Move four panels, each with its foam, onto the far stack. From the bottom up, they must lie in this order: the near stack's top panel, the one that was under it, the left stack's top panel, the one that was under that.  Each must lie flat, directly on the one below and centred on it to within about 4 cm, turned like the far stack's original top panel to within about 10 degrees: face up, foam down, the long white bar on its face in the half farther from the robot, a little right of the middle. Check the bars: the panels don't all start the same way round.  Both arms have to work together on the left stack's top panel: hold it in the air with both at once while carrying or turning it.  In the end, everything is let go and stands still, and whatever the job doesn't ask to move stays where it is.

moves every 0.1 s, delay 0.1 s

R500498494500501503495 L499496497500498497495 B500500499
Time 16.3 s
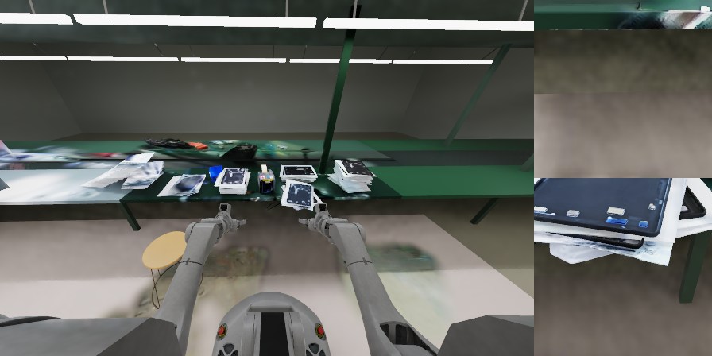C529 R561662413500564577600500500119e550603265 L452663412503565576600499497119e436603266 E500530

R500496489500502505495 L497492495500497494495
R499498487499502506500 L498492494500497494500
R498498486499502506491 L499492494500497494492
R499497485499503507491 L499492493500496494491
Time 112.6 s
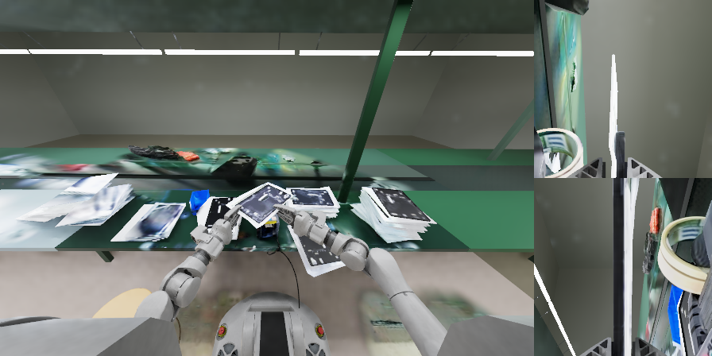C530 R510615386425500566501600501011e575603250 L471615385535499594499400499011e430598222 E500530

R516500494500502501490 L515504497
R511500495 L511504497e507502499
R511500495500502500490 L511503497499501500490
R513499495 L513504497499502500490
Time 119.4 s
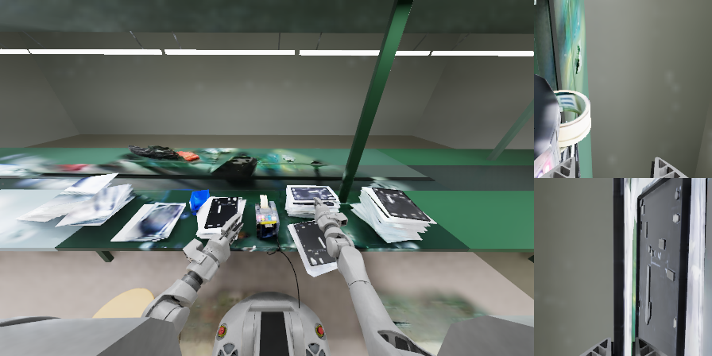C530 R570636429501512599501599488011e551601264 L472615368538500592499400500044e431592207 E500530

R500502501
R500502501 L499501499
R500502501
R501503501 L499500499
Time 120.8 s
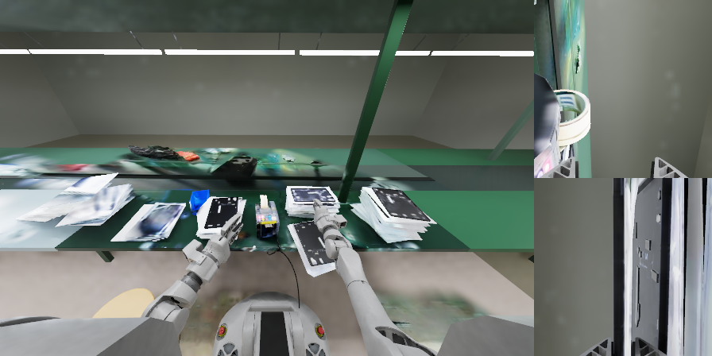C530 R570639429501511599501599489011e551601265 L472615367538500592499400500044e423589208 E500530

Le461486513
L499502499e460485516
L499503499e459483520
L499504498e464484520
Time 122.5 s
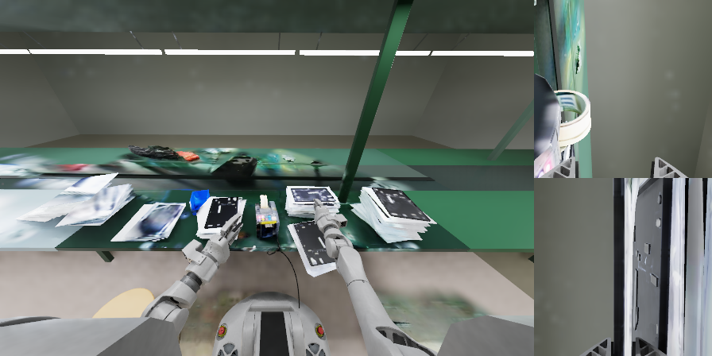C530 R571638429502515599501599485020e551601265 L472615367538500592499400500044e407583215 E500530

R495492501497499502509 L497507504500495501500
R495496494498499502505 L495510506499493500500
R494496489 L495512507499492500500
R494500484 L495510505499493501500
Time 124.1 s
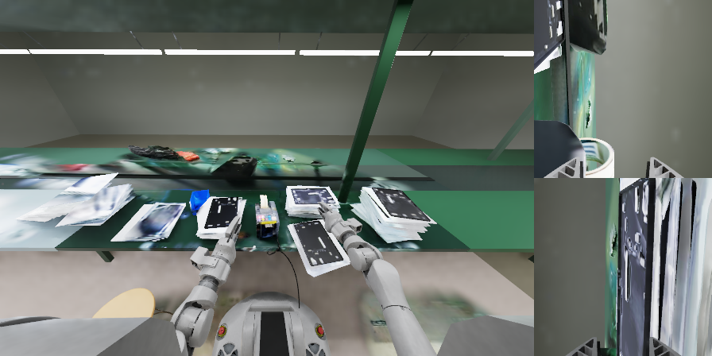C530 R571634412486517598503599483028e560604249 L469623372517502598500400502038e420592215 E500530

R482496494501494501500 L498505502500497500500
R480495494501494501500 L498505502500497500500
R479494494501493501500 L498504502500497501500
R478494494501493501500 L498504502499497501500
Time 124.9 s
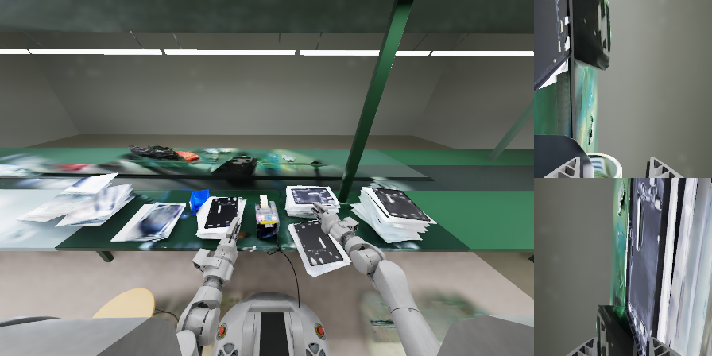C530 R561631409473515595505599486028e564604248 L467626374511502599500400502038e425594216 E500530

R478495495501494502500 L499504502499497501500
R478495495501494502500 L499505502
R478495495501494501500 L498505502500498500500
R478494495501494501500 L498505502500497500500
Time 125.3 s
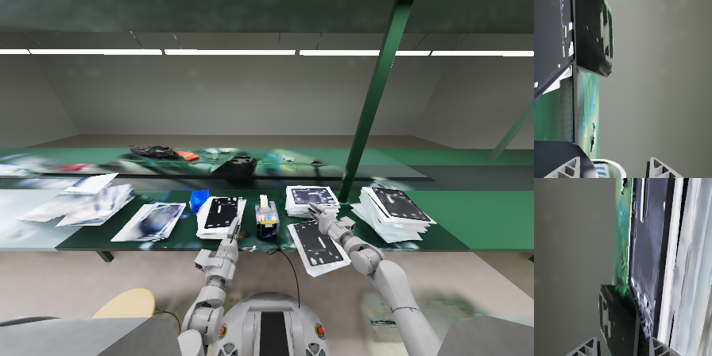C530 R555631407467514593506599487028e565604248 L467627375508503600500400503038e427595217 E500530

R481493496501495501500 L499504501
R481492496502495501506 L499504501499498500500
R479492496502494502506 L498504501
R478493496501494502500 L499505501499498501500
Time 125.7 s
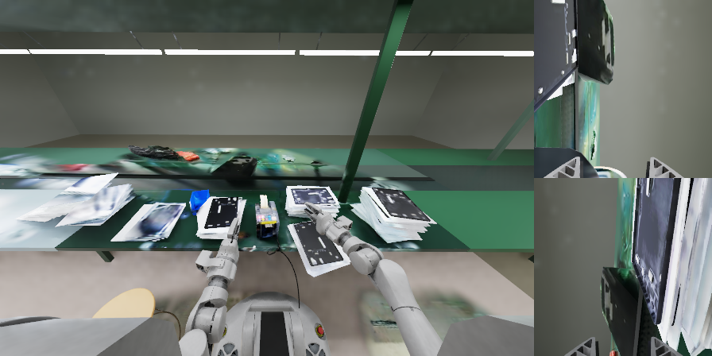C530 R549630406461513591506599488033e566604248 L466628375505503600499400503038e429596217 E500530

R479493496501494501500 L498505502500497501500
R479493495501494501500 L499505502
R479493496501494502500 L499504502500498500500
R478493496501494502500 L499504502499498500500
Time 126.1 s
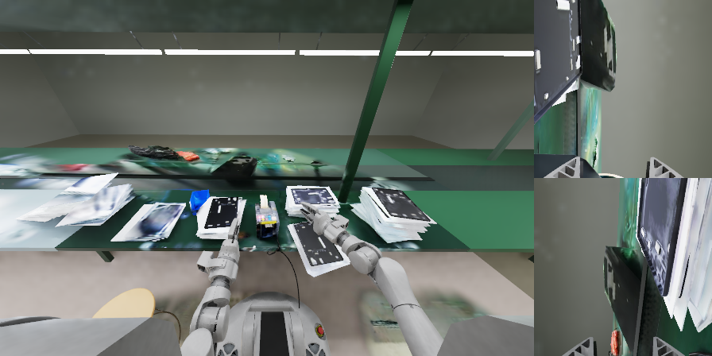C530 R544629404456513589506599489033e567604249 L466630376502503600500400503038e431597218 E500530

R481493496502495501500 L499503501
R482493496502495501500 L499504501499498501495
R480495495501494501500 L499505501500497501495
R479494495501494501500 L499506502
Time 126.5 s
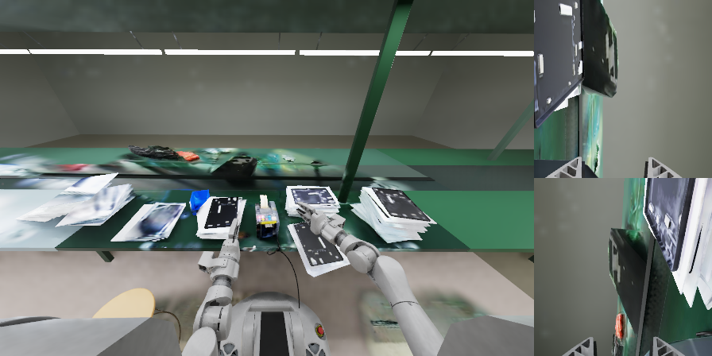C530 R538628403451512586507599490033e568604250 L465631376499503600500400503032e433598219 E500530

R479492495501494502500 L499504502500498500500
R479492495501494502500 L499504502499498500500
R479493495501494502500 L499504501499497500500
R479493495501494502500 L499505501
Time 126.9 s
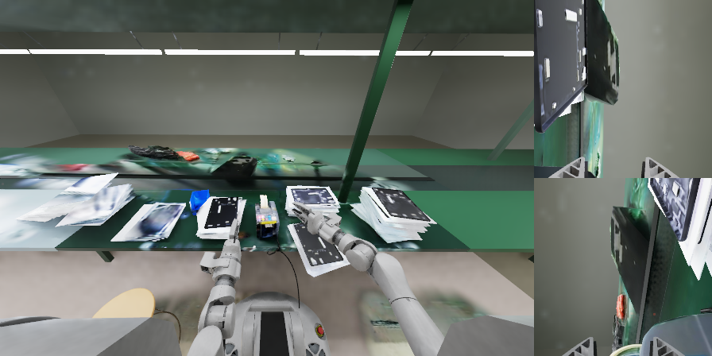C530 R532626402445511583506599491033e569604251 L465632377496504600499400504032e436599220 E500530

R482493495501495501500 L499504501
R482492495502495501505 L499503502500498501500
R480492495502494502505e497500507 L498504502
R479494494501494501500e496500509 L499504502500497500500
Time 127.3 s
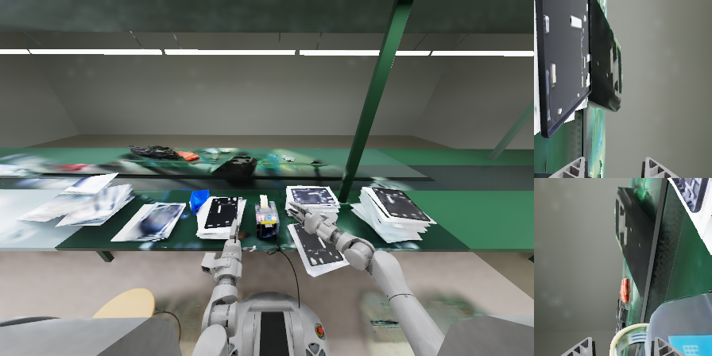C530 R527625400440509579506600493036e570604253 L464633378493504600500400504032e438599221 E500530

R480493495501494501500 L499504502
R480493495501494501500 L500504502500498500500
R480494495501494501500 L499504501499498500500
R480493494501494502500 L499503501499498500500
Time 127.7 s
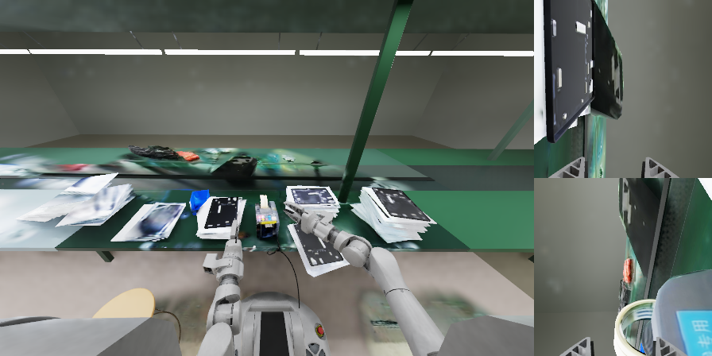C530 R521624399435508576506600494037e569603256 L464634378490504599499400504032e440600222 E500530

R482494495501495502500 L499503501500498501500
R482493495501495501500 L500504501500498501500
R481493494501494501500 L500505502
R480494494501494501500 L500504502499498500500
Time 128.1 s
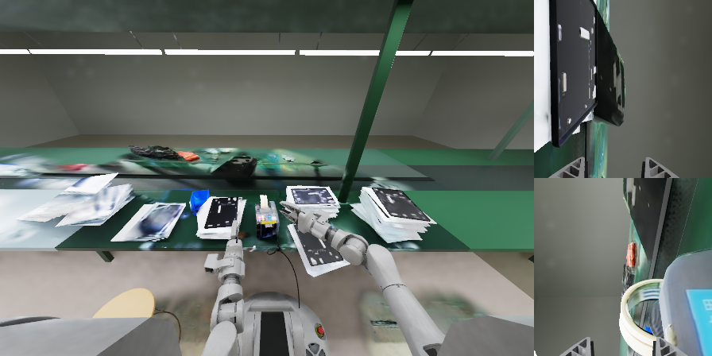C530 R516623397431507572506600495037e569603258 L463635379488504599499400504032e442601223 E500530

R480493494501494502500 L499504502
R480493494501494502500 L499505501500498500500
R481493494501494501500 L499506501
R481493494501494501500 L499505502499498500500
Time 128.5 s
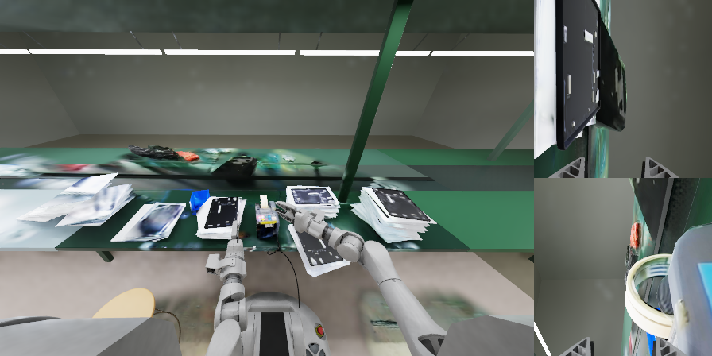C530 R510622396426506567505600496037e570603261 L463637380485504599499400504032e444601224 E500530

R483494494501495501500 L498504502
R483494494501495501505 L500505501500498500500
R481494494501494501505 L500507501
R480494494501494501500 L500507501
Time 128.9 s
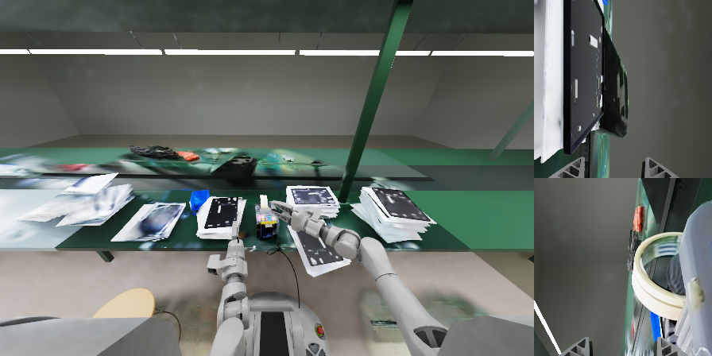C530 R505620395422505563504600497040e570602264 L463638380483505598499400504032e446602226 E500530

R481494494501494501500 L499506501
R481494493501494501500 L499507501
R481494493501494501500 L498507502499499500500
R481494493501494502500 L499507502
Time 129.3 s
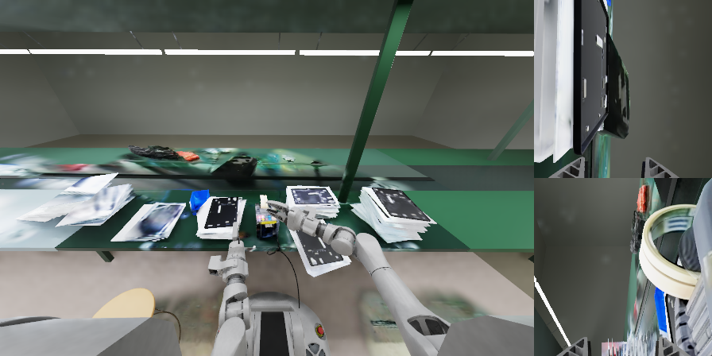C530 R499619393419504558504600498040e570601267 L463640381483505598499400505032e446602227 E500530

R484495494500495501500 L498506501
R485495495500495501500 L498506500
R485494494501495501500 L498506501
R486493494501496502500 L498506501
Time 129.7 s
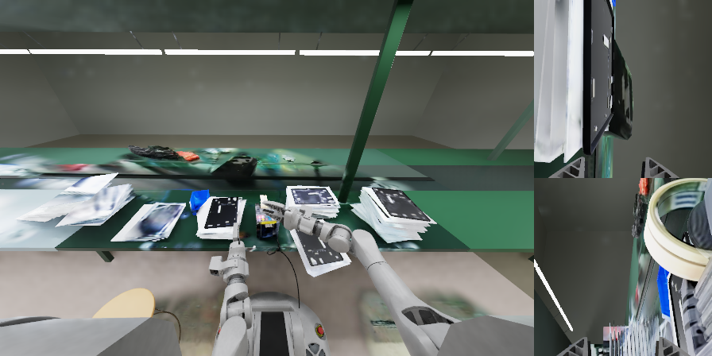C530 R494618392416503554503600499040e569600270 L463642381482505598499400505032e447602228 E500530

R487495494500496501500 L498505501
R487496494500496501500 L499505500
R487495495501496501500 L500505500
R488495495501496501500 L500504501
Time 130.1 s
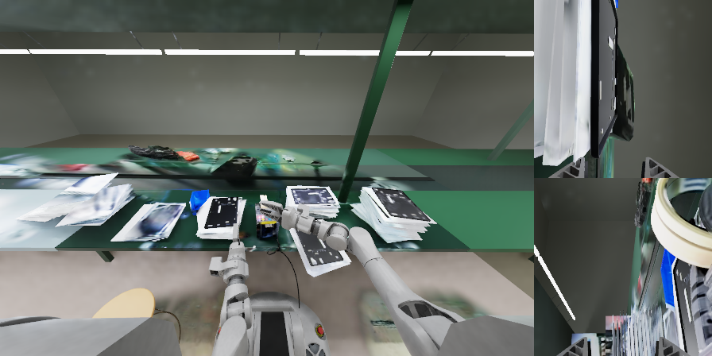C530 R491618391414503551502600499040e569600272 L462643381482505598499400505032e447602229 E500530

R489495495500497501500 L499504501
R491496495 L499504500
R490496495500497501500 L500504500
R490495494500496502500 L500504501
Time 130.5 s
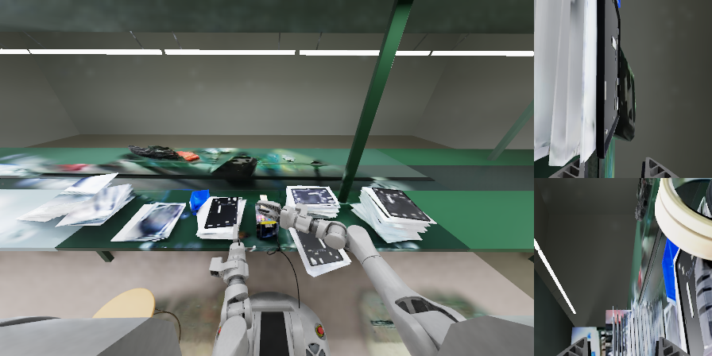C530 R490617391413503549503600499040e568599273 L462644381482505598499400505032e447602229 E500530

R490494495501497501500 L499504501
R491496495501497501500 L499503500
R491496495 L500503500
R491497496 L500504500
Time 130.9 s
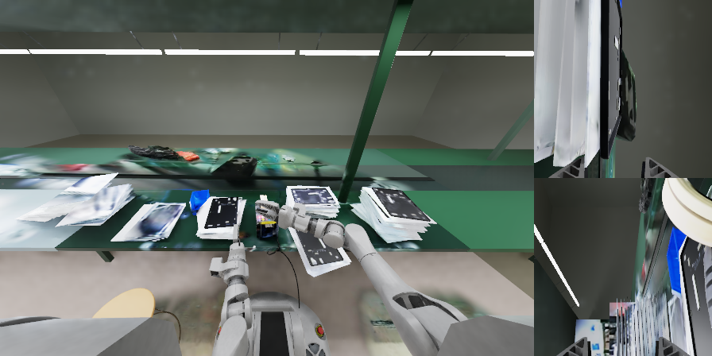C530 R487616390412501547501600500040e568599275 L462645382482505598499400505032e447603230 E500530

R491497495500497500500e504498503 L499504500
R490497495500497500500e505498504 L499504500
R494496498500498501500 L499504501
R495496498 L500503501
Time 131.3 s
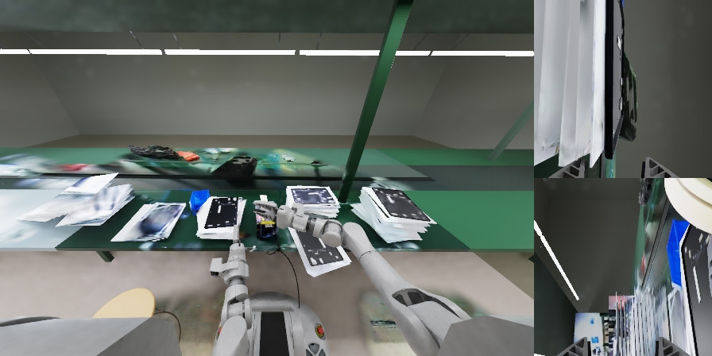C530 R485617389411502545502600499040e569598276 L462646382482505598499400505032e447603230 E500530

R496495497
R496495496
R496496496
R496496496
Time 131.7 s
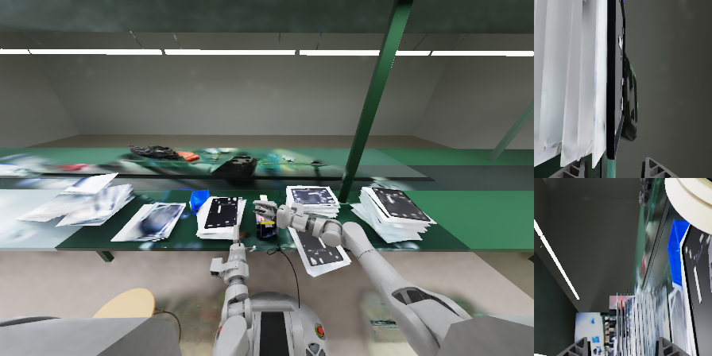C530 R485616389411502545502600499040e569598276 L462646382482505598499400505032e447603231 E500530

R496497496
R496497497
R498498498
R499498499
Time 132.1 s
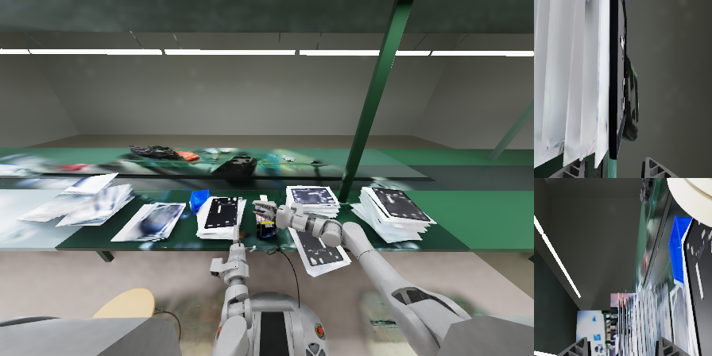C530 R484616389410501544501600499040e569598276 L462646382482505598499400505032e447603231 E500530

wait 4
L499500503
L497499506
L497499510
L497501513
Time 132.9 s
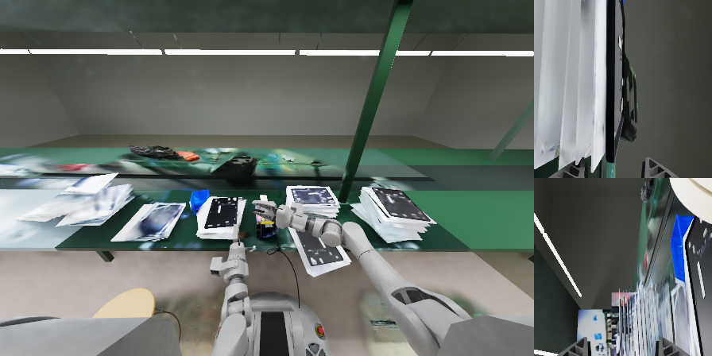C530 R484616389410501544501600499040e569598276 L461646384482505598499400505032e447603232 E500530

L498501514
L498500514
L497501515
L497501513
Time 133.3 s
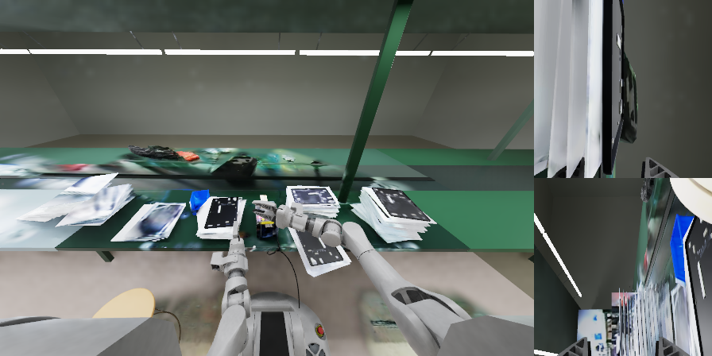C530 R484616389410501544501600499040e569598276 L460646389482505598499400505032e447604237 E500530

L498500510
L499501508
L499501505500499500468
L500501502500499500468
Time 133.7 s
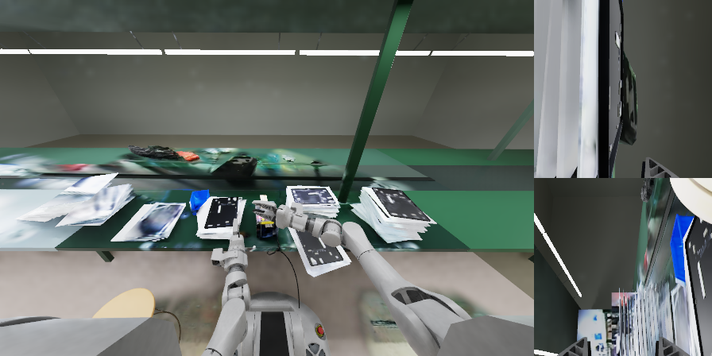C530 R484616389410501544501600499040e569598276 L460646393482505598499400505014e447604239 E500530

L499500500500500500487
L499499500500500500492
L499499500500500500492
L500499499500500500492
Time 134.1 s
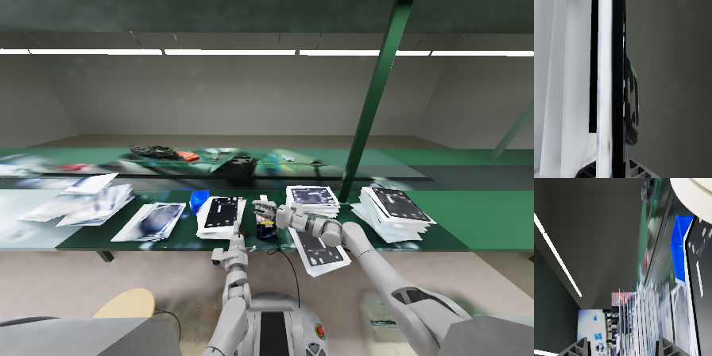C530 R484616389410501544501600499040e569598276 L460646393482505598499400505009e447604240 E500530

L500493499
L500487499501500500492
L501483500503500501492
L501488500
L502487498502501501492
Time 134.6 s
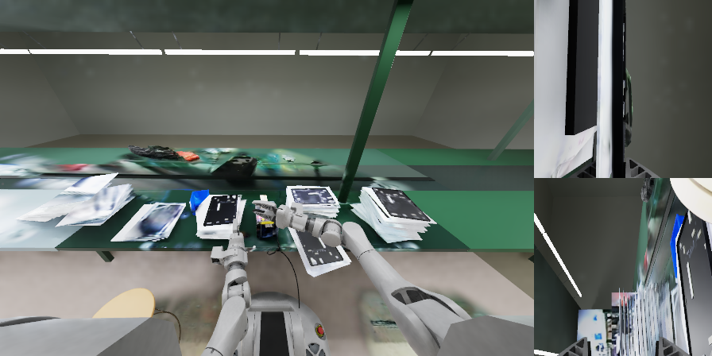C530 R484616389410501544501600499040e569598276 L460642393481503598499400503009e447604238 E500530

L502485496501502501492
L503485495501503501492
L504484495502503500492
L504485496502503500492
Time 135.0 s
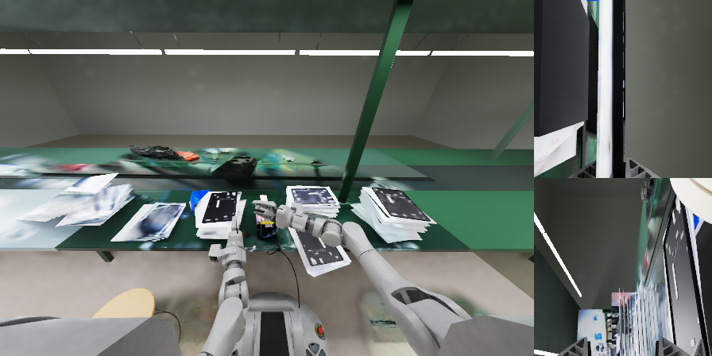C530 R484616389410501544501600499040e569598276 L460636392484501599499400501009e444603235 E500530

L504487496501503501492
L506490492501505501492
L507492489501508500492
L506493487500509500492
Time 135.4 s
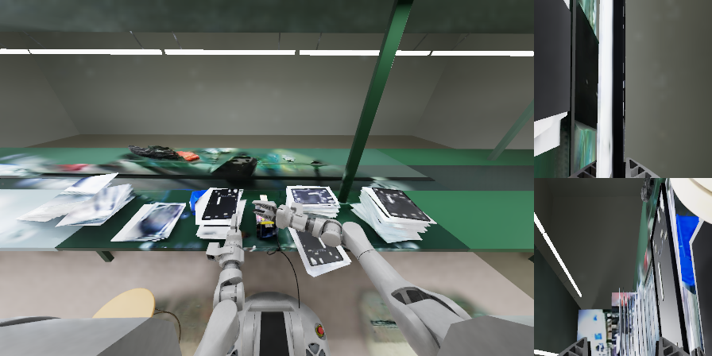C530 R484616389410501544501600499040e569598276 L461632390489500599500400500009e441602232 E500530

L504493486500508501492
L506493486500508501492
L505493487500508500492
L505492487500508500492
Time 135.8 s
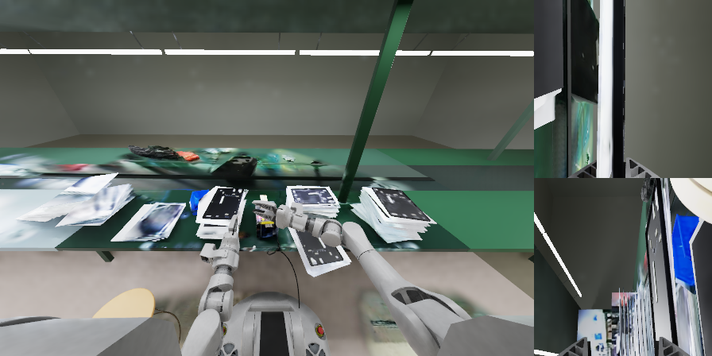C530 R484616389410501544501600499040e569598276 L463628384501500600500400500009e432599225 E500530

L505492487500508500492
L505492487499507501492
L505491487499507501492
L505492488500507500492
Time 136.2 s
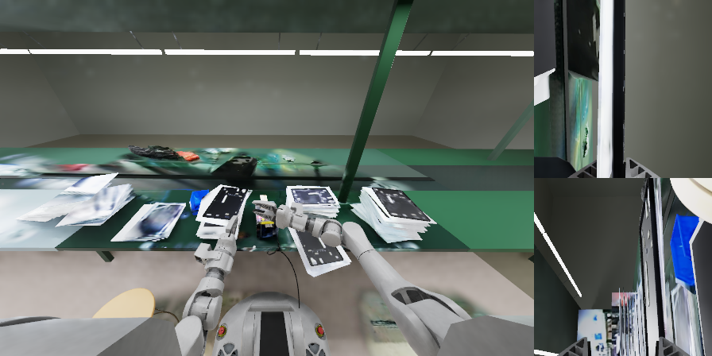C530 R484616389410501544501600499040e569598276 L464625380510500599500400500009e424596221 E500530

L505492489500507500492
L505489490500506500492
L505488490500506500492
L505489489500506500492
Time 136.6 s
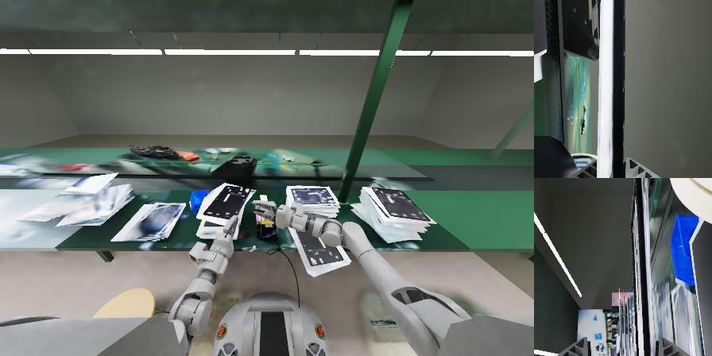C530 R484615389410501544501600499040e569598276 L466621376519500598500400500009e418592218 E500530

L505489489500506500492
L505489489500506500492
L505489490500507501492
L504493493500505501492
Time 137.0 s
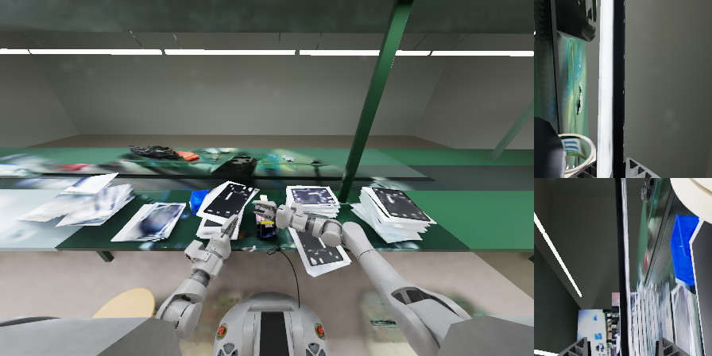C530 R484615389410501544501600499040e569598276 L467616372526500596500400500009e413588216 E500530

L503497496
L502500498
hold
hold
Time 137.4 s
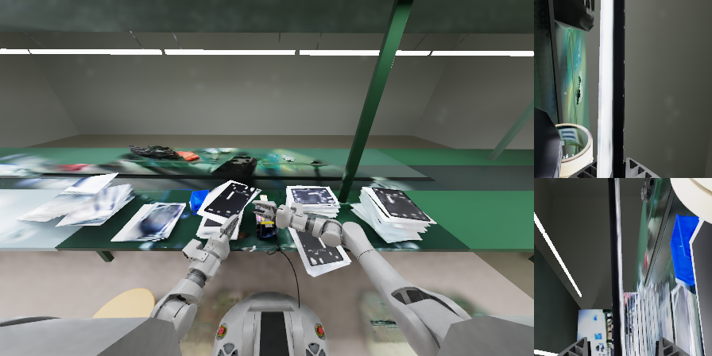C530 R484615389410501544501600499040e569598277 L468616372528500596501400500009e411587215 E500530

R494499503
R489499505
R487500508501500499500
R493502506
R493500506501500500492
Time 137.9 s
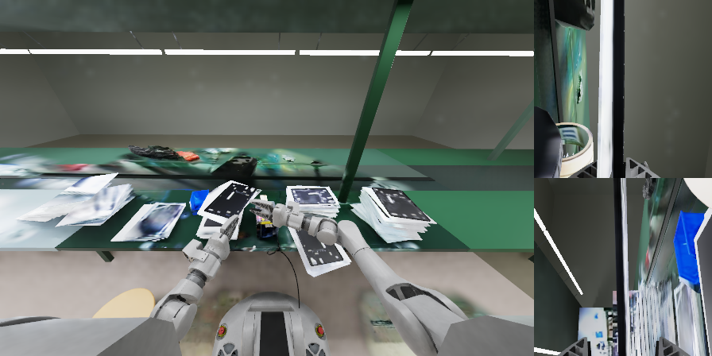C530 R480614390410500543500600500040e567597279 L468616371528500596500400500009e411587215 E500530

R490502507500500500492
R487502508500500499495
R487501509
R488502508
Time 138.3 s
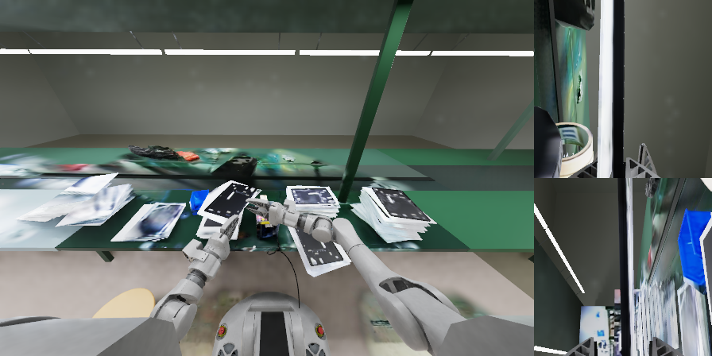C530 R475614392410500543500600501032e564596281 L468616371528500596500400500009e411587215 E500530

R490502507500501499495
R490502507500501500495
R494503505500501499469
R499502503500500499472
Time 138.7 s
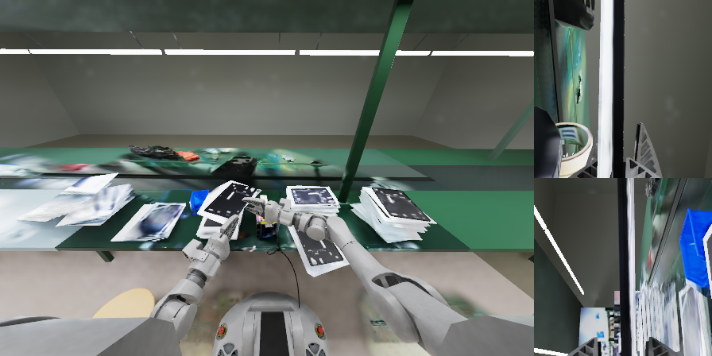C530 R471614394410500543500600500009e562596283 L468615371528500596500400500009e411587215 E500530

R501501502500500500490
R501501501500500500491
R502501501500501500491
R502501501 L500501500499500500536
